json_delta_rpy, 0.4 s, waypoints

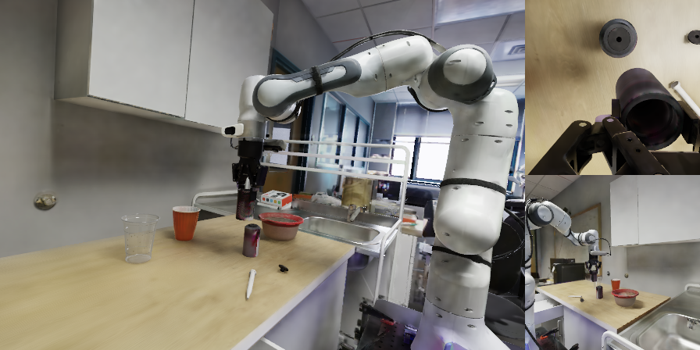R 531 125 352, -2 0 -100, -97 24 2, 55. Camera 85 741 464, 54 -84 -6, -83 -54 9

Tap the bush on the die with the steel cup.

{"arm": {"position": {"x": 0.2, "y": 56.0, "z": -102.9}, "rotation": {"roll": -0.3, "pitch": -0.5, "yaw": -1.1}, "grip": 0.17}}
